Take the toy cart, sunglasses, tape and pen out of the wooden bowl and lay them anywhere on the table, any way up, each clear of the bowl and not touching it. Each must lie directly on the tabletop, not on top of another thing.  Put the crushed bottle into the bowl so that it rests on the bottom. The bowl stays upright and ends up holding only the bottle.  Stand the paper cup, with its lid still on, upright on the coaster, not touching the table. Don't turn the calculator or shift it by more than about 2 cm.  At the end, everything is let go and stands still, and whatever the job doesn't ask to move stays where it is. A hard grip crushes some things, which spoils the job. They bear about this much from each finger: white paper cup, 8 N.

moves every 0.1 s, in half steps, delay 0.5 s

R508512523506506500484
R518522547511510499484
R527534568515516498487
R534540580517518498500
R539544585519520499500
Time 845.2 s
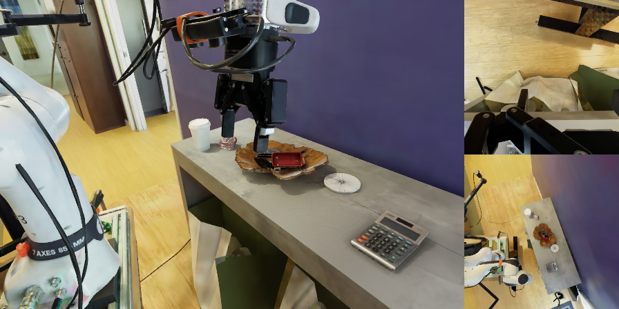C528 R499552348483597481448507585088e396456349

R541542586519520497500
R543540586519520497500
R543536584519522497500
R543536584519522499500
R543536584519522499500
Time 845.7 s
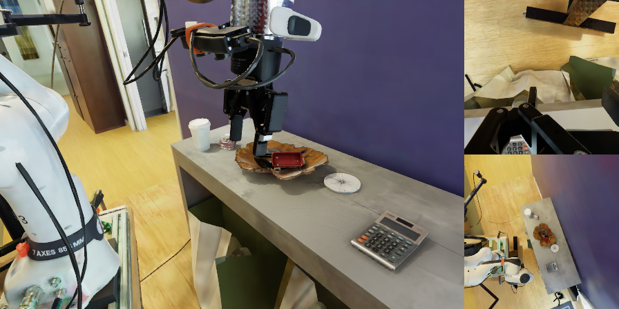C528 R502557358483598491454500589072e400456349

R545536585519520499500
R545536587519520499500
R545536587519522497500
R545536587519522497500
R545538585519522499500
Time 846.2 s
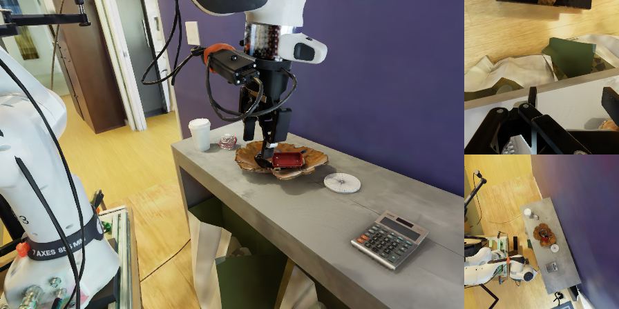C528 R508565373484599506465489593072e409455351

R543538584519520499500
R545538585519520499500
R545538585519520499500
R547538587519520499500
R547540586519520499500
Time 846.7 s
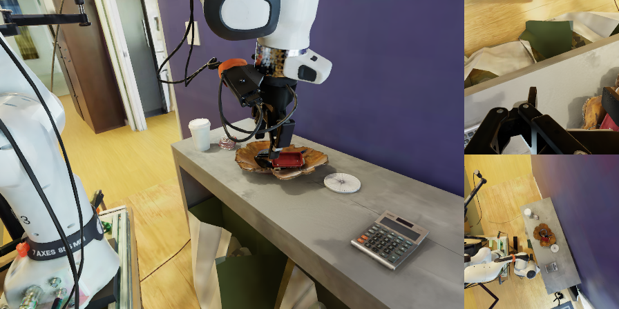C528 R514573388487597520476477594072e417455354

R547540586519520497500
R547540586519518497500
R547540586519518497500
R548540584519518497500
R548542584520518495500
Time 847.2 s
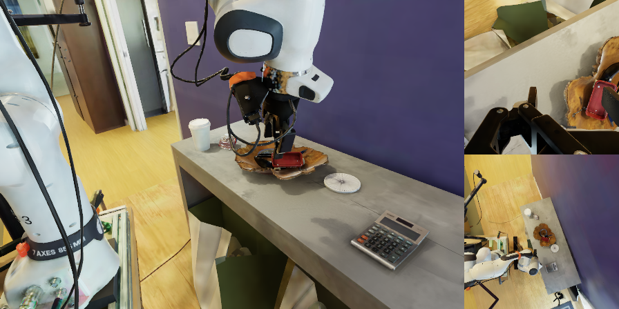C528 R519580403491594533487466593072e426456359

R548542584518516495500
R537532560514510495500
R537528556509508496500
R536524551507506496500
R536522551507506496500
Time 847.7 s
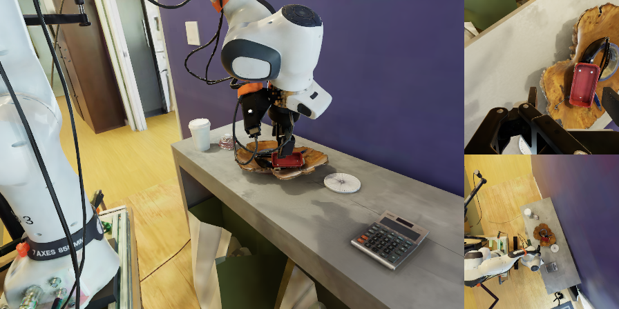C528 R525587418496589545499455589072e435459364

R530518541505504497500
R527518537
R525516532
R525512530
R523512529
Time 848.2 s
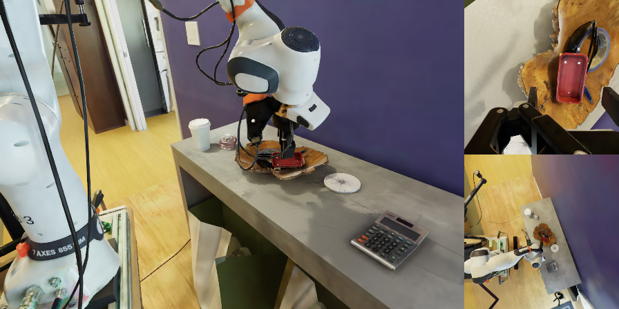C528 R529592428500586551504449586072e442462369

R522510527
R520510526
R520510526
R518510524
R516508519
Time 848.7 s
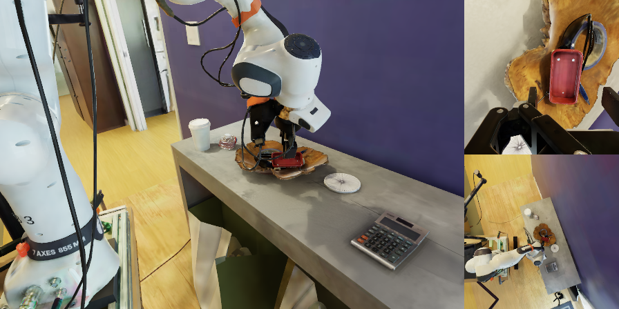C528 R532595433500586552504448585072e446465372

R515504514
R514502510
R512500509
R510500509
R510500509
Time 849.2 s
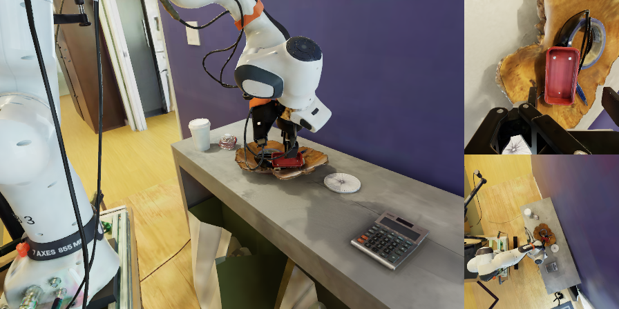C528 R533596436500585552504448585072e448466373

R509502507
R507502506
R503502503
hold
hold
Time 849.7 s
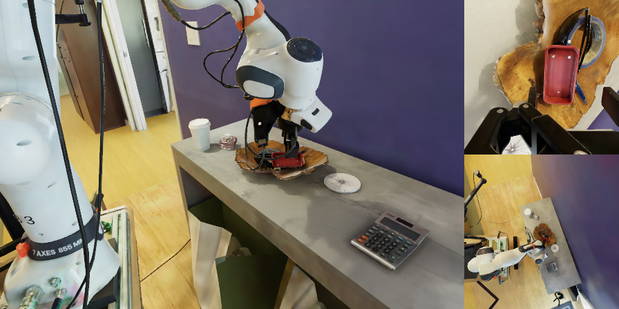C528 R534596437501585552504448585072e449466374

hold
hold
R504518509503498503500
R510538517506498508500
R512560530509496511500
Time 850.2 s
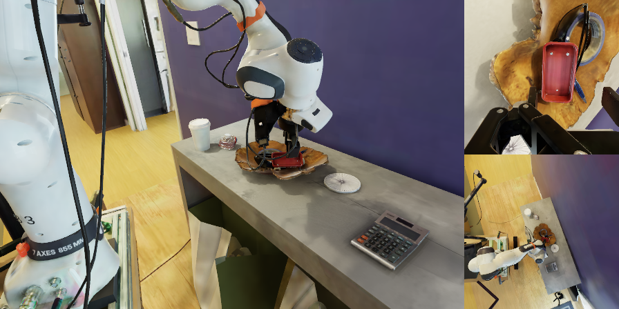C528 R535597438502585552504448585072e450468375

R513570535513492514500
R511558528511492511500
R510550525510492509500
R506538524509492507500
R501528525509492507500
R498522522509492505500
R498514516507494504500
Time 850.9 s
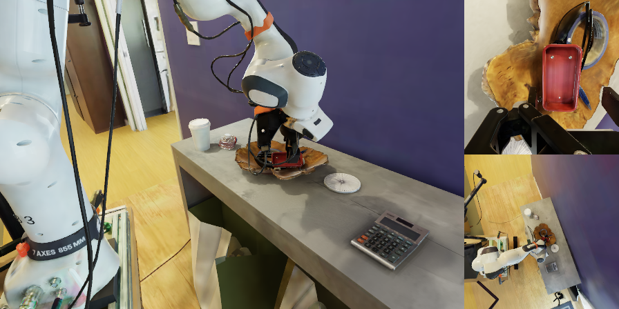C528 R535605442497584555507445583072e455472377

R497512512508494502500
R497510510506494502500
R497510512506494502500
R497512512506496502500
R497512510506496502500
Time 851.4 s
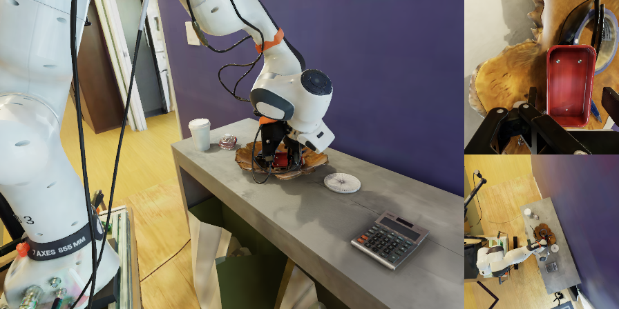C528 R536612446494582556508444582072e461477380

R498508506504496501500
R499504502
hold
hold
hold
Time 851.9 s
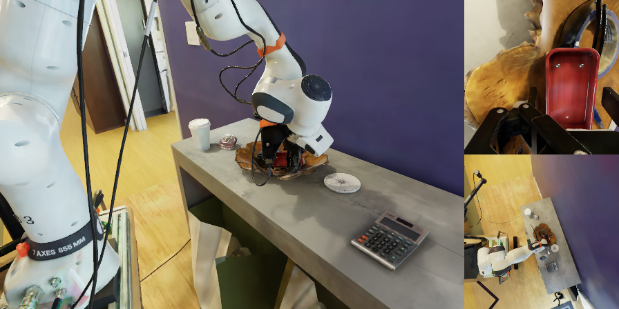C528 R535615448493582557508443582072e463479381

hold
hold
hold
hold
hold
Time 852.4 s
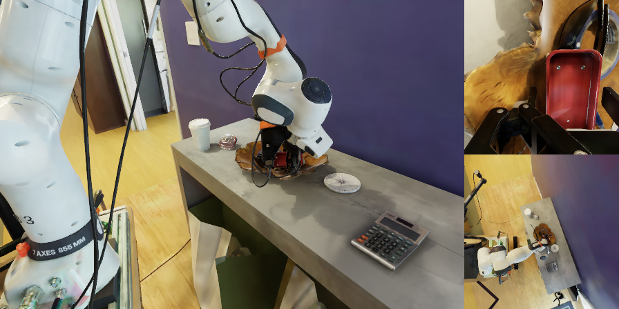C528 R536615449493581558508443582072e464480381

hold
hold
hold
R500500500500500500460
R501500498500500500460
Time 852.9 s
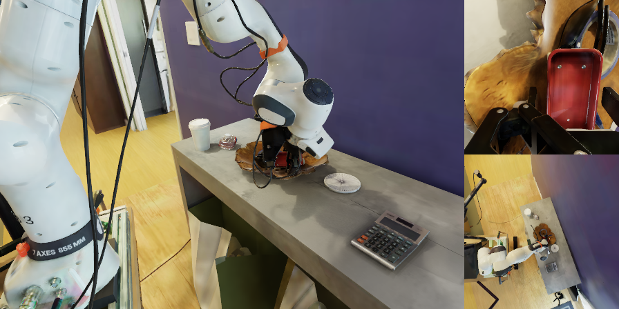C528 R536615448492581558507442581072e464480380

R500500500500500500460
R501500498500500500460
R500500500500500500460
R501500498500500500460
R501500498500500500460
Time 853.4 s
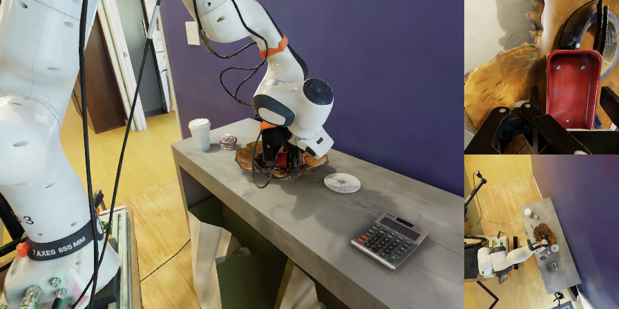C528 R535615448492581559507442581059e464480380

hold
hold
hold
hold
R500480500
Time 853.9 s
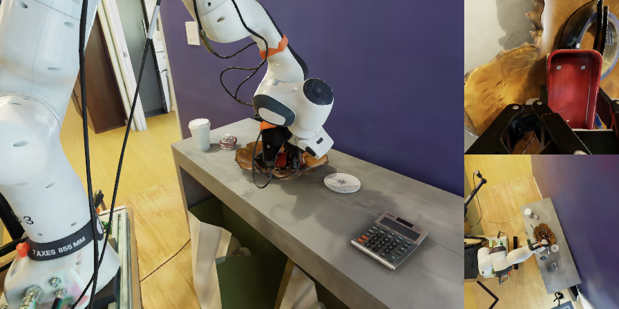C528 R535615448492581559507442581051e463479380

R500462500
R501430496
R500400492
R504388478
R505388468
R496420468
R487454473495502503490
R479482480495502505490
R475494485493500504490
R477496487493500504490
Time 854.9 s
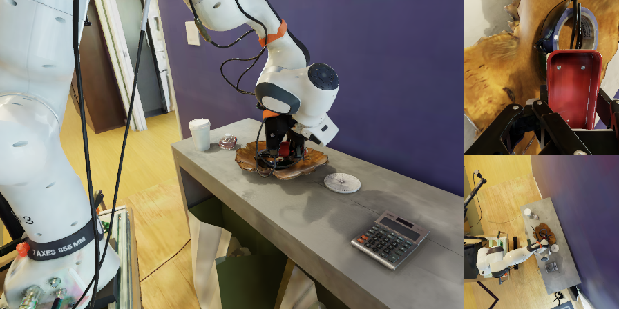C528 R539602449493579560505440580051e460476378

R480494488495502503490
R484490491
R489490495
R492492498
R498496499
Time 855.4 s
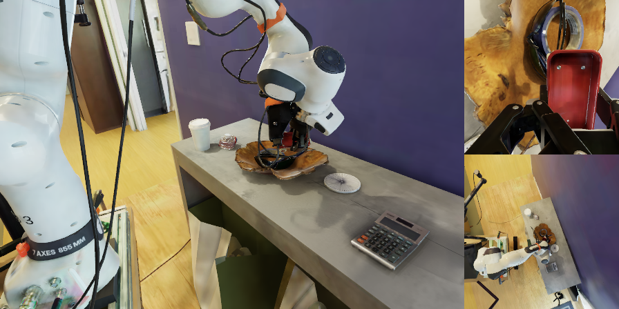C528 R539598446492580560506440580051e457472376

hold
R504504499
R504506499
R504504501
R504504501
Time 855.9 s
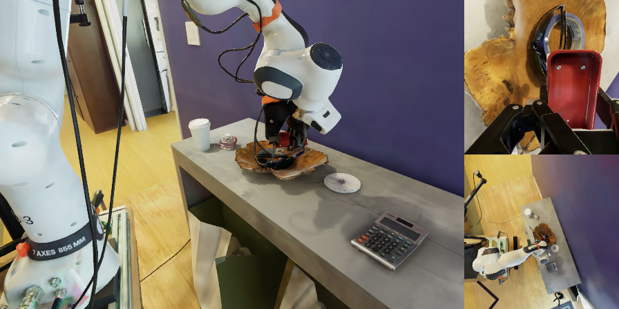C528 R537596445492580559507441581051e455471375

R506504502
R506504502
R506504502
R506504502
R506504502
R506504502
R503504503
R503502503
R503502503
R503500503
R503498503
R503498503
hold
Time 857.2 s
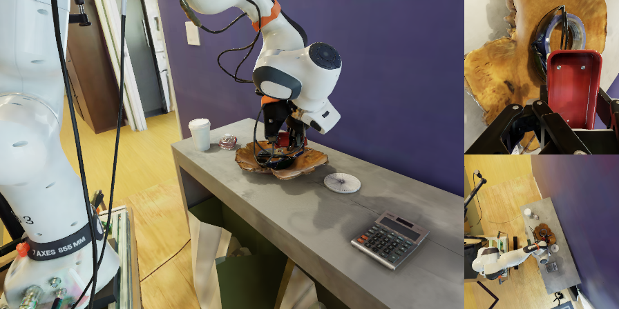C528 R537596445492581559507442581051e455471375

hold
hold
hold
hold
R514500479492498500490
R531500457484500500490
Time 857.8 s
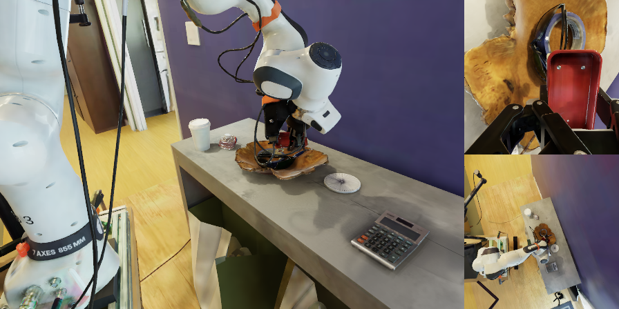C528 R538596445492581559507442581051e455471375

R545500434476500498490
R555500422471502498490
R555500420471504500490
R555502420471504500490
R553502421470504502490
R551502421470502502490
R551502421470502504490
R551502421470502504490
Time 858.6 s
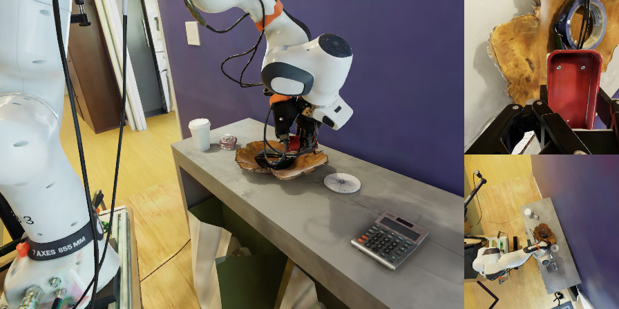C528 R546596434495588548504452588051e456472375

R551504419468504504490
R553506419468504502490
R551516421468504502490
R548526422468504502490
R542546429468504502490
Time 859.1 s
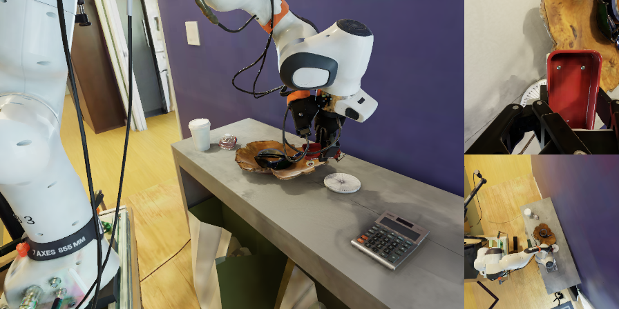C528 R556596419498595531503469595051e459474375

R536564437468504504490
R522552458476504504490
R513556475481504503490
R507554483485504502490
R506552485487504501490
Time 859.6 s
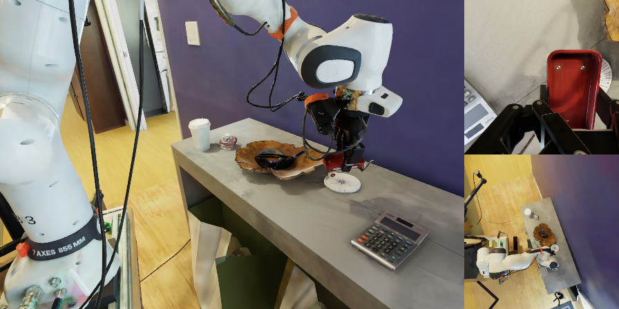C528 R566599405500599513503487599051e463478377

R506536487490504499490
R506532487492504498490
R505526489494504498490
R503524488496504499490
R501522488
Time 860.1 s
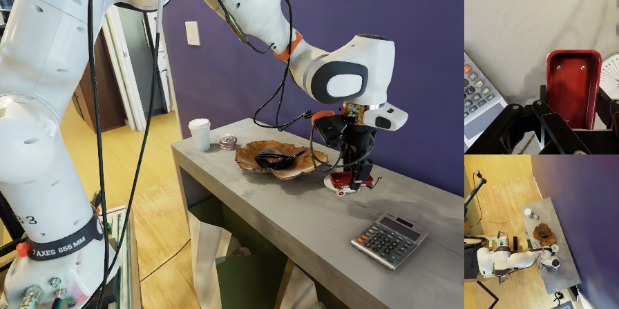C528 R568610401499600503503497600051e468484381

R503520490
R502520492
R502518494
R502520494
R501514496
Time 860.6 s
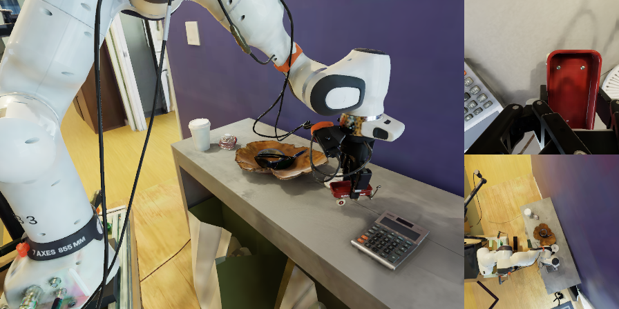C528 R568616400499600501503499600051e470487383

R501508496500504500519
R501504498500504500519
R501500498500504500519
R501500498500504500512
hold
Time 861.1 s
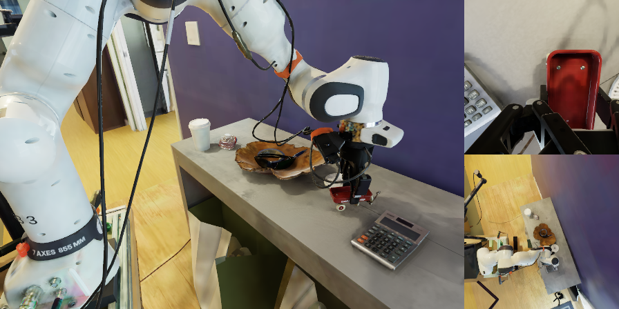C528 R568620399500600500503500600051e471489383

hold
hold
hold
hold
hold
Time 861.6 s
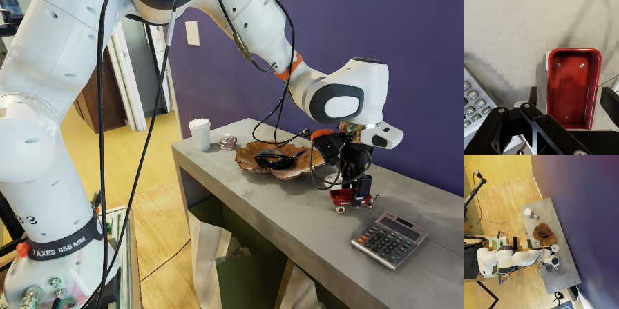C528 R569620399500600499504501600070e471489383

hold
hold
hold
hold
hold
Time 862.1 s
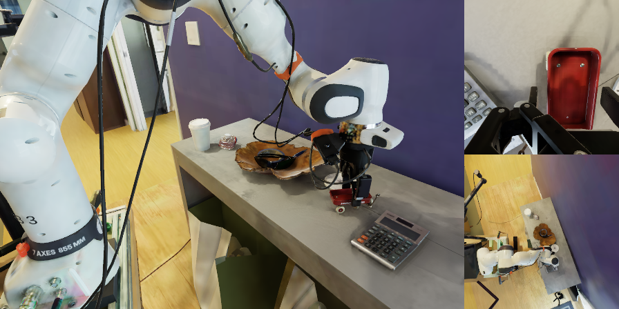C528 R569620399500600500505500600070e471489383

hold
R498470501
R497438503
R486402519500500500506
R472374534501502502506
R450388553501502504505
R435412563
R423450568
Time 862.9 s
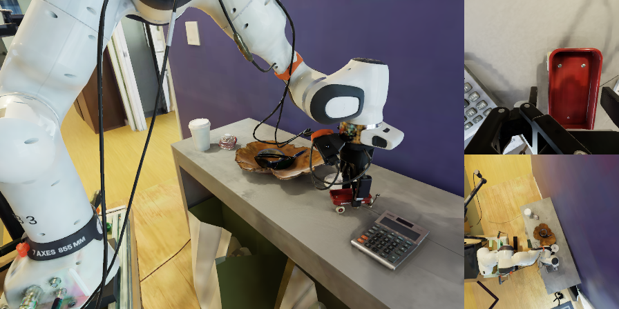C528 R569619399500600499505501600070e470488383

R417476567
R417488567
R422490566
R426488567
R428486567
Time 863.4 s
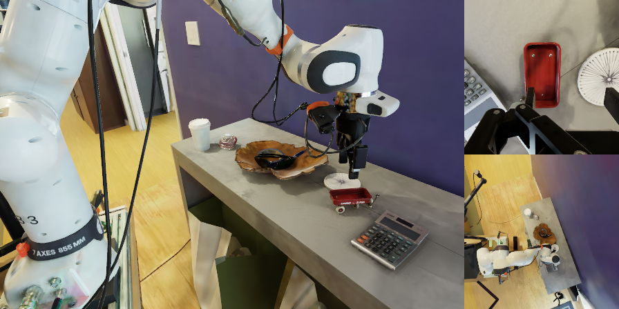C528 R566602409502600501505499600076e464481383

R430486568
R430486568
R431486568
R431486568
R431486568
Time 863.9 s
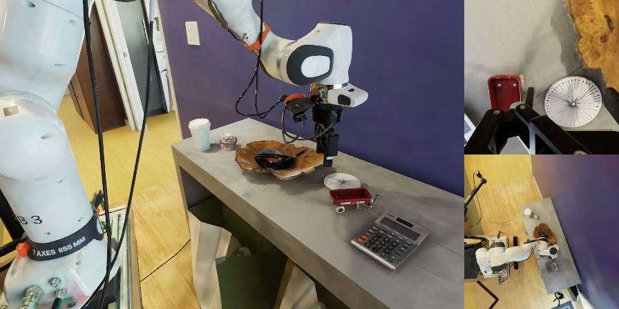C528 R554602424499600499505501600076e458478387

R434486567
R450488544
R455488537500502500500
R458488532
R458488532
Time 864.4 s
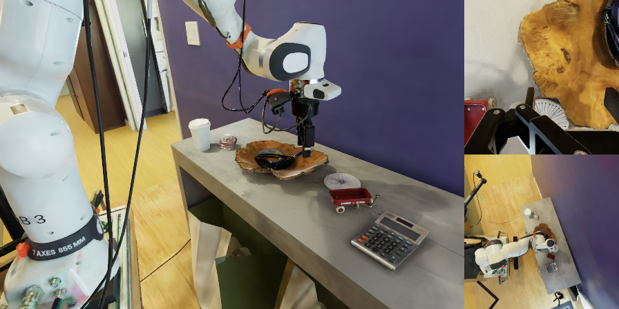C528 R544602439499600499505501600076e454476390

R465488523
R468490520
R471490517
R473490513
R473488513
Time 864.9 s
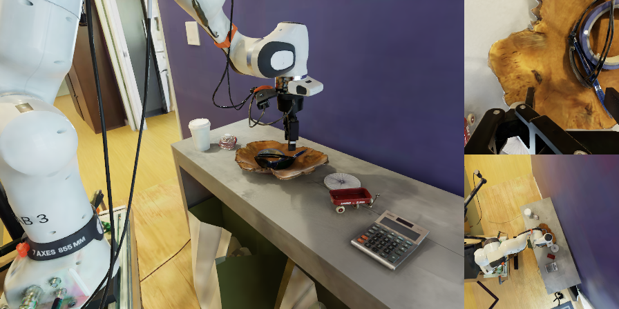C528 R537601448499600499506501600076e451476392

R476488512
R476488512
R476488512
R478490511
R482490505
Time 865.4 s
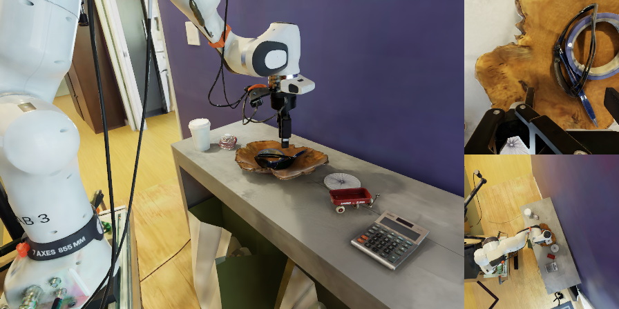C528 R533601453499600499506501600076e450476394

R485490500
R488490497
R490490497
R490490497
R490490497
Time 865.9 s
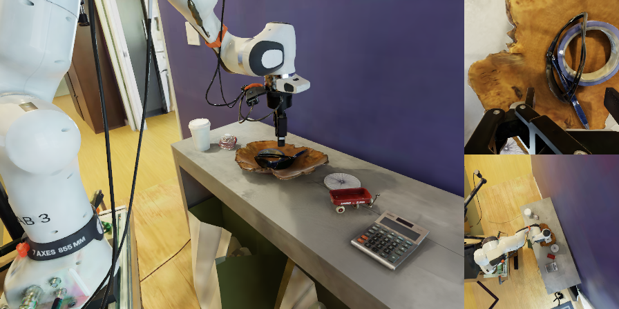C528 R531601456499600499506501600076e449476394

R491490495
R491492495
R493494494
R496498493
R497500495
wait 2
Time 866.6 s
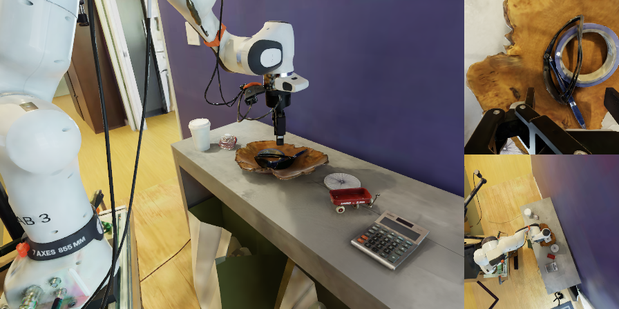C528 R530600456499600500506500600076e448475394

hold
hold
R496522505500506500500
R491542510500510500500
R488564513500514500500
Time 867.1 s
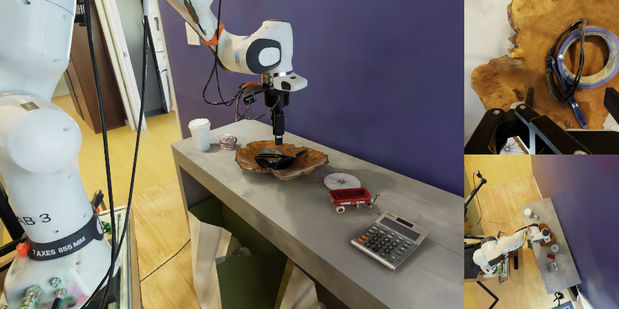C528 R529600455499600499506501600076e448475394

R489578518502516499500
R495570517502512499500
R498564514502510499500
R503554513504508501500
R503548513504508501500
R505544514504506501500
R505536514504504499500
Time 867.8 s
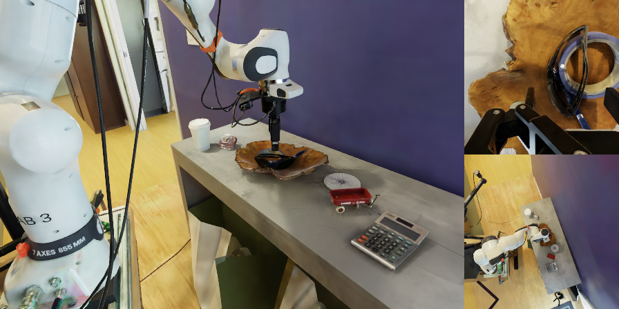C528 R527607456499600498513502599076e448476396

R504534516506504500500
R503532518506504502500
R502532515
R502532515
R504530516
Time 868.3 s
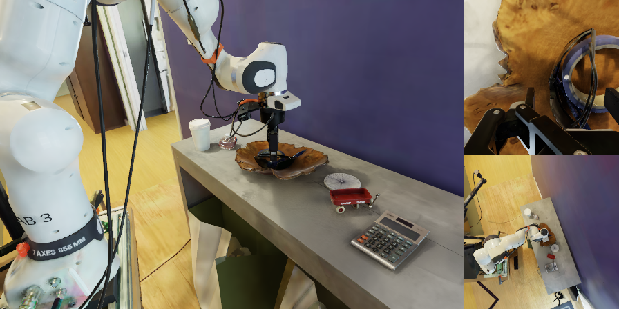C528 R526614455500600497516503599076e450480399

R504526516
R506520516
R506516516
R506514516
R506514516
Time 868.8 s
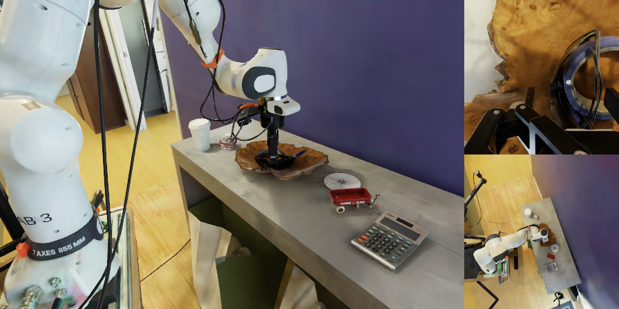C528 R526617455500600497517503599076e451481400

R506514514
R508510510
R509506507
R505502504
hold
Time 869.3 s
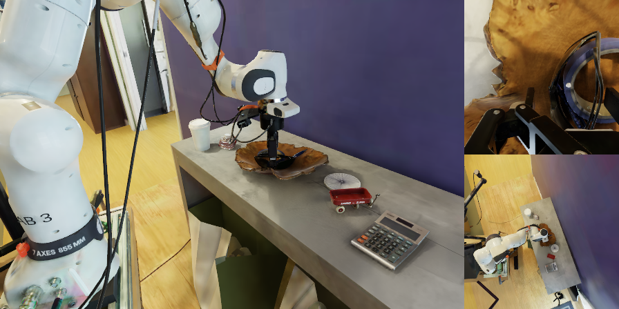C528 R525619456499600498517502598076e451482400

hold
hold
hold
hold
hold
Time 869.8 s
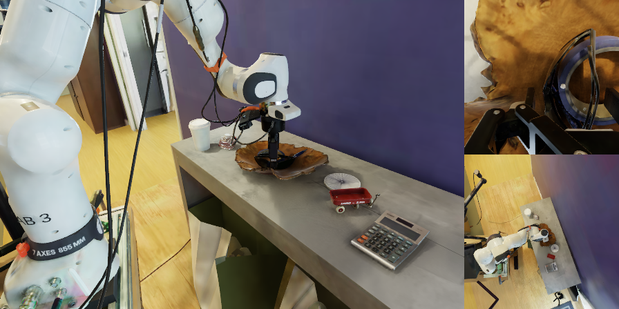C528 R527620457499600500518500598076e452483401

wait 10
R499498498500500500460
R499498498500500500460
R499498498500500500460
R499498498500500500460
R499498498500500500460
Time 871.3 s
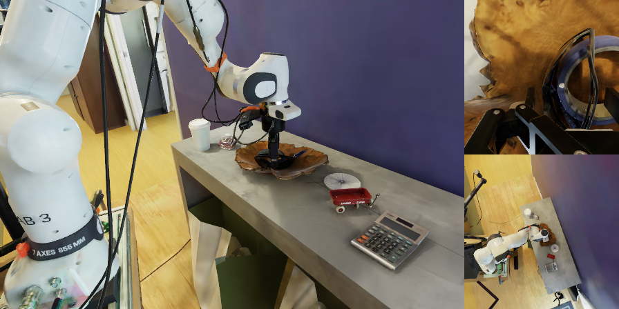C528 R527620457499600500517500598076e452483401

R499498498500500500460
R499498498500500500460
hold
hold
hold
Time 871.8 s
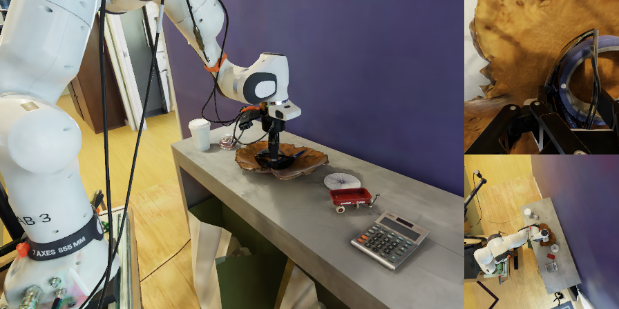C528 R527620457499600500517500598055e452483401

hold
R500478500
R500458500
R500424494
R498398485
R496392468
R496398455
R495434457
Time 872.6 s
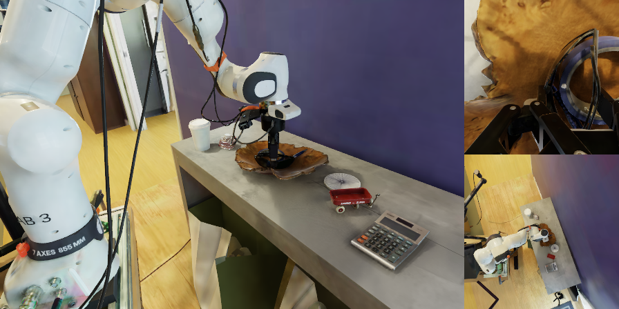C528 R527619457499600500517500598055e451481399

R496466468494498498490
R497492481494498498490
R499504489494496498490
R502506492494498498490
R505504495495498496490
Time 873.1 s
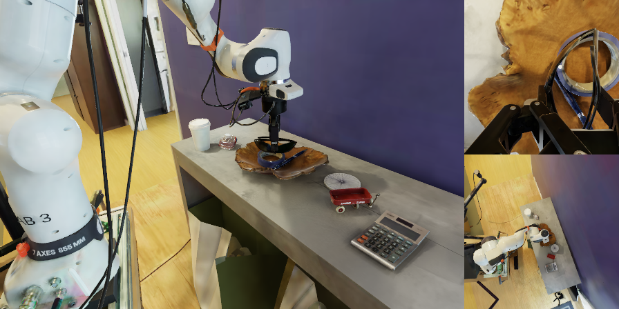C528 R527601454498600502518498598055e447474394

R505502497
R504502499
R504502501
R504502501
R504502501
